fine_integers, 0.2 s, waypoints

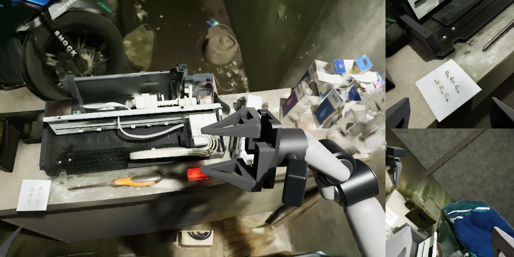R 371 -26 334, -1 100 0, 63 1 78, 60. L 335 367 81, 82 -41 -40, -54 -79 -31, 59. Camera 212 35 713, 46 -9 -88, -7 -100 7
37088,-2560,33432,-6392,-18296,-18211,6023,33517,36744,8072,23693,-10014,16899,5892

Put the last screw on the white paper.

36881,-2654,33518,-6435,-18233,-18215,6111,33396,36782,8339,23677,-10087,16911,6104
